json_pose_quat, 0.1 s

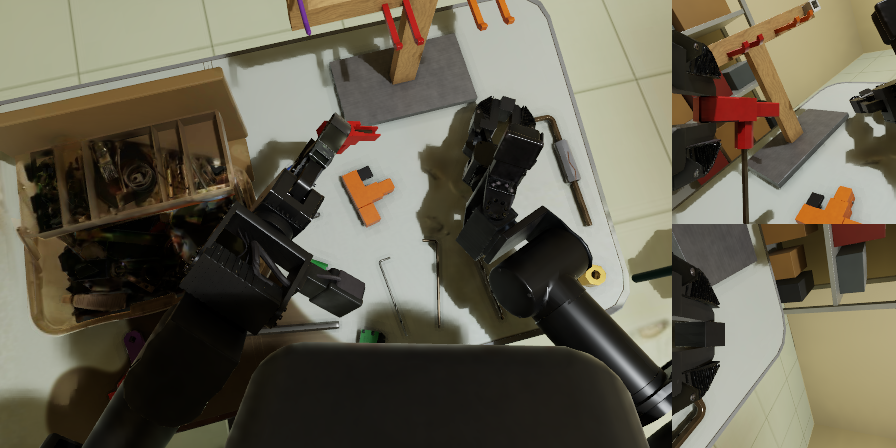R 462 -333 12, 81 -49 -33, -52 -86 0, 22. L 411 -25 180, 73 -54 -42, -9 54 -84, 24. Camera 156 24 780, 23 -5 -97, -23 -97 0
{"right": {"position": [0.462, -0.333, 0.012], "rotation": [0.155, 0.785, -0.220, 0.558], "gripper": 0.022}, "left": {"position": [0.411, -0.025, 0.180], "rotation": [0.330, -0.225, 0.812, -0.425], "gripper": 0.024}}

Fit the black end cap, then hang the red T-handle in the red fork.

{"right": {"position": [0.460, -0.331, 0.027], "rotation": [0.153, 0.785, -0.219, 0.559], "gripper": 0.000}, "left": {"position": [0.409, -0.022, 0.182], "rotation": [0.304, -0.234, 0.811, -0.442], "gripper": 0.000}}
